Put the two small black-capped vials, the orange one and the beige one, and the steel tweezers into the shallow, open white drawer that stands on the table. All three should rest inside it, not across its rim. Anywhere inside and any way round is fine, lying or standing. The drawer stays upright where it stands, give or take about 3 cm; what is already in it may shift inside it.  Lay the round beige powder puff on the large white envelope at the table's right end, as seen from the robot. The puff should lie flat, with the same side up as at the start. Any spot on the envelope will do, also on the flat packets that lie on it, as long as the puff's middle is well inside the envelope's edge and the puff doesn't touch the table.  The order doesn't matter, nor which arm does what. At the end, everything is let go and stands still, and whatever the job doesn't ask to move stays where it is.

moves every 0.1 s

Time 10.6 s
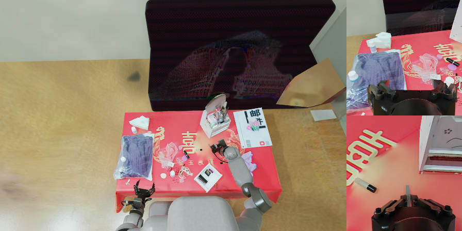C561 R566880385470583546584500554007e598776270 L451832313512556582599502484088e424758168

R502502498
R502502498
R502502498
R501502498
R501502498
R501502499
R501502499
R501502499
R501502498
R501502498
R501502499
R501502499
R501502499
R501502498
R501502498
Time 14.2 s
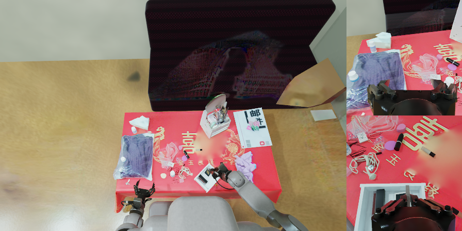C561 R556865334463585537570500571007e626759237 L451832313512556582599502484088e424758168

R491501478500496501493
R496509485
R496513489500498500494
R496517484
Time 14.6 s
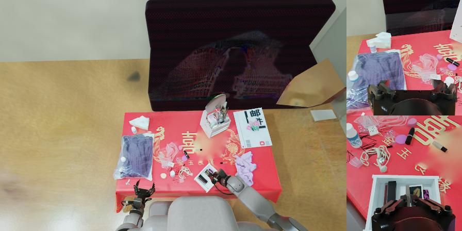C561 R554869327461585535568500574007e626759235 L451832313512556582599502484088e424758168

R497509491
R498508497
R498509501e499501506
R498510500e499501506
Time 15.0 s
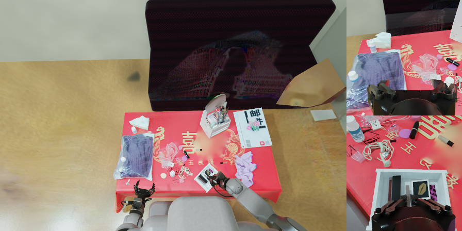C561 R553874324461585534567501574007e626760235 L451832313512556582599502484088e424758168

R499507502
R499506502
R498506502
R499506503
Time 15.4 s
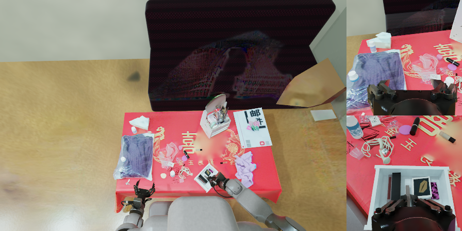C561 R553877324461585534567501574007e625761236 L451832313512556582599502484088e424758168

R499506502
R499503502
R498500502
R498500502
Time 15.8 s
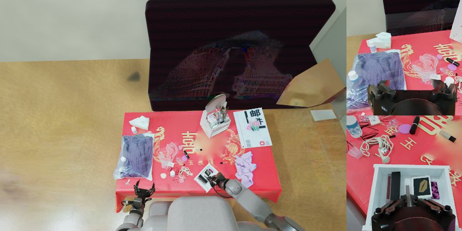C561 R553878324461585535567501574007e624761236 L451832313512556582599502484088e424758168

R499500502
R499500501
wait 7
R500499500500500500514
R500498500500500500511
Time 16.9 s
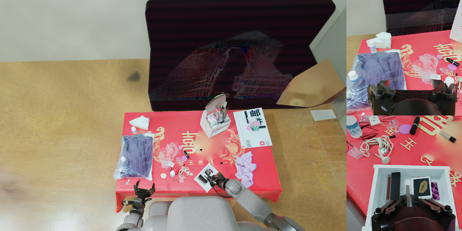C561 R553878325461585535567501574012e624761236 L451832313512556582599502484088e424758168

R499487501500500500508
R499476502
R497469511501499500500
R494469516500497499500
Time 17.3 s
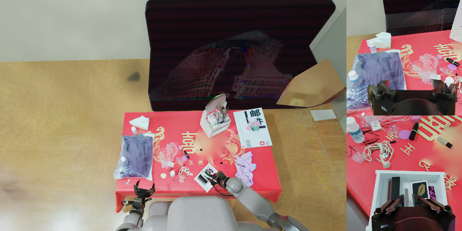C561 R553870326462586533566501575017e626758238 L451832313512556582599502484088e424758168

R492476526499491495500
R492483532499486491500
R491492536498485491505
R491499537498486491505e483503552
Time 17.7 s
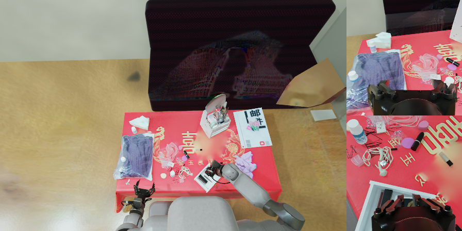C561 R550866339467592521548497588020e622759255 L451832313512556582599502484088e424758168

R493502539498487490506
R494503538498487490500
R494504539498487491500
R495505538497487491500
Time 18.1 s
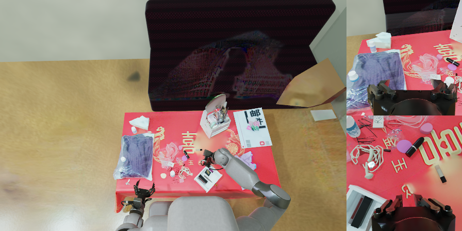C561 R547868351475596512531496595023e614759273 L451832313512556582599502484088e424758168

R495504538497488490500
R495503539498488490500
R498502524499493495500
R500502521499494495506
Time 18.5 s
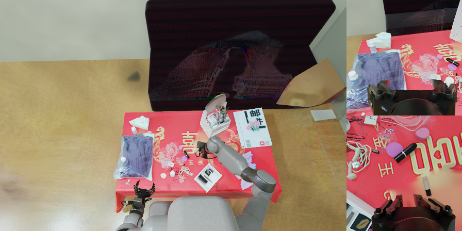C561 R545869363485599506516497599024e602757290 L451832313512556582599502484088e424758168

R501505520498492494506
R493501525499492495505
R500500515499496496500
R502501511499497497500
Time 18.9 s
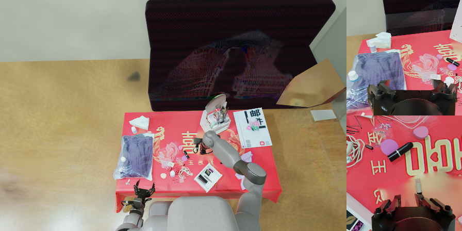C561 R544870370491600502506499600029e593756298 L451832313512556582599502484088e424758168

R499502511499496497500
R497501512499496497500
R499500510499497498500
R501500509500498498500
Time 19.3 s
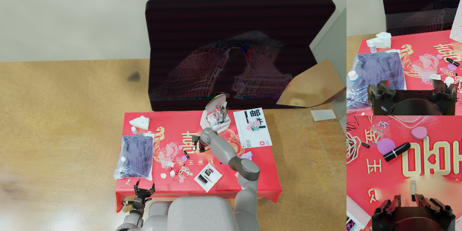C561 R544871374494600500501500600029e586755302 L451832313512556582599502484088e424758168

R500500508500498498500
R497500507499497498500
R498500509500497498500
R500500506
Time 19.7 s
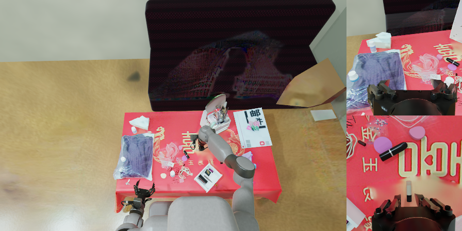C561 R543871376497600499497501600029e581754304 L451832313512556582599502484088e424758168

R501500502
hold
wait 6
R500507501
R500513502500501501500
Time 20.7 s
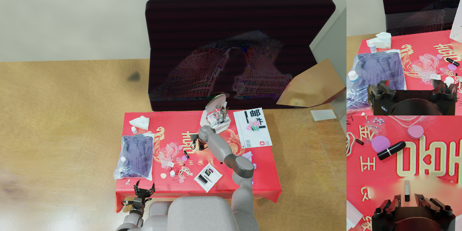C561 R543873378497600500497499600029e579755305 L451832313512556582599502484088e424758168

R500515500
R501514498
R500511499
R500510498
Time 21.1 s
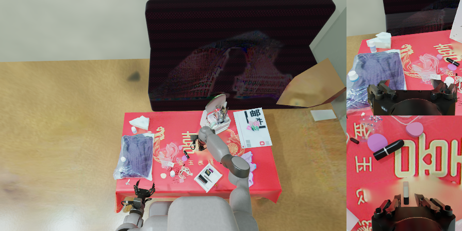C561 R543877378497600500497500600029e576756305 L451832313512556582599502484088e424758168

R500510497
R500510497
R499509497
R500507498
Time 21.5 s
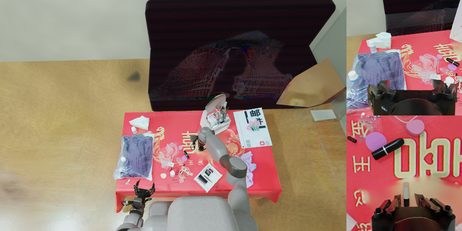C561 R543880378497600500498500600029e573757305 L451832313512556582599502484088e424758168

R500505497499500501470
R500503497499500501470
R500502497499501500481
R499502497499501500490
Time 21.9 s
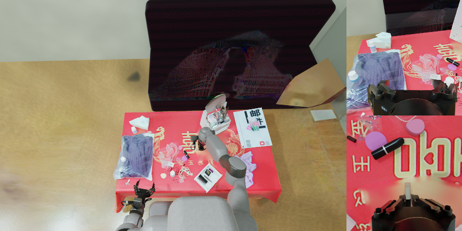C561 R543880378496600500498500600011e572757305 L451832313512556582599502484088e424758168

R499502497500500500490
R499502498500500500490
R500502497
R501502497
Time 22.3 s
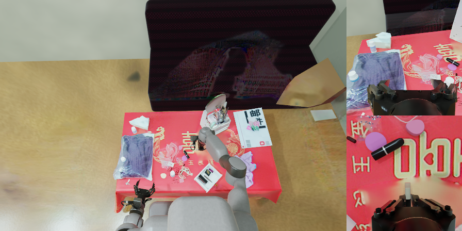C561 R543880378496600500498500600011e573758305 L451832313512556582599502484088e424758168

R500502497
R500502497
R500502497
R500502497
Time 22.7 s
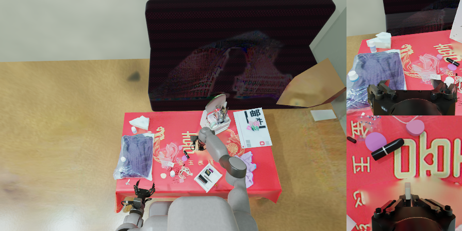C561 R543880378496600500498500600011e573758305 L451832313512556582599502484088e424758168

R500502497
R500502497
R500502498
R501502498
R501502498
R500502498
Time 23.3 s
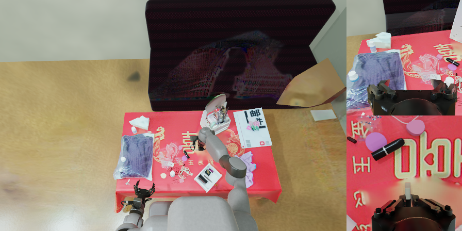C561 R543880378496600500498500600011e573758305 L451832313512556582599502484088e424758168

R501501498
R501501498
R500502499
R500502499
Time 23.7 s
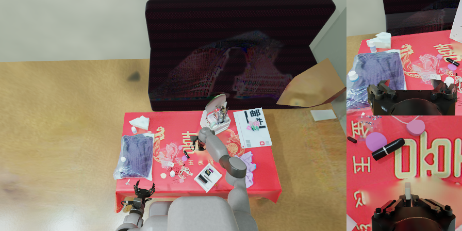C561 R543880378496600500498500600011e573758305 L451832313512556582599502484088e424758168

R501501499
R501501499
R500502499
R500502499
R501501499
hold
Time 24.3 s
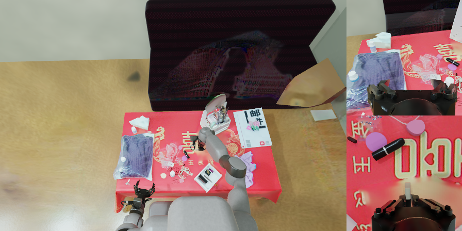C561 R543880378496600500498500600011e573757305 L451832313512556582599502484088e424758168

R500502499
R501491497
R501481496
R501475490500496501490
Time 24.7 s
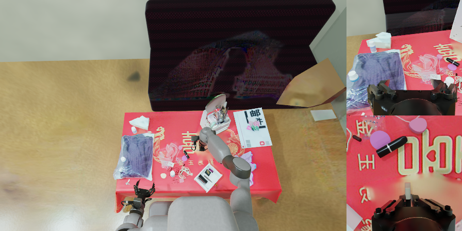C561 R545876376496600499498501600011e580756304 L451832313512556582599502484088e424758168

R498472485500493501490
R501478477500490500490
R501483472501488501490
R502489468501489501490
